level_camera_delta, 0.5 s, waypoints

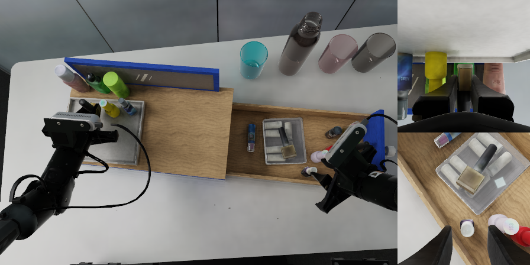R 227 664 59, -34 89 30, 67 1 74, 32. L -294 621 197, 9 45 89, -99 1 10, 16. Camera 780, -7 97 22, 100 7 0

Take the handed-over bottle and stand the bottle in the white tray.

R500503497499499500501 L499497503502500500495
